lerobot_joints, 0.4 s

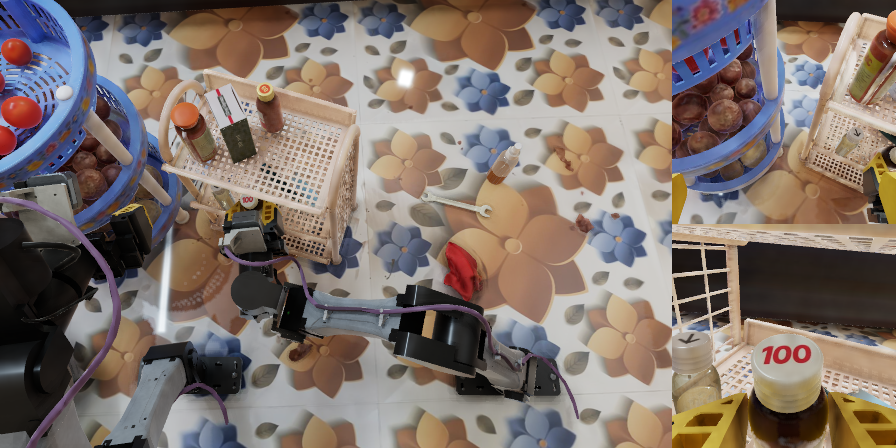R joints 77 127 86 45 71 -9, 273 168 226, 100 9 2, 9 -99 9, 36. L joints 8 54 102 -82 1 -1, 179 333 424, 83 10 -56, 13 -99 2, 93. Camera -26 23 987, 33 0 -94, 0 -100 0
{"right_j1.pos": 76.9, "right_j2.pos": 126.9, "right_j3.pos": 85.6, "right_j4.pos": 45.3, "right_j5.pos": 71.4, "right_j6.pos": -9.4, "right_grip.pos": 39, "left_j1.pos": 7.9, "left_j2.pos": 53.8, "left_j3.pos": 102.0, "left_j4.pos": -82.1, "left_j5.pos": 0.8, "left_j6.pos": -0.7, "left_grip.pos": 100}

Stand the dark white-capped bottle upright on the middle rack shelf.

{"right_j1.pos": 76.9, "right_j2.pos": 127.2, "right_j3.pos": 85.1, "right_j4.pos": 46.7, "right_j5.pos": 71.4, "right_j6.pos": -9.4, "right_grip.pos": 34, "left_j1.pos": 7.9, "left_j2.pos": 53.8, "left_j3.pos": 102.0, "left_j4.pos": -82.1, "left_j5.pos": 0.8, "left_j6.pos": -0.7, "left_grip.pos": 100}
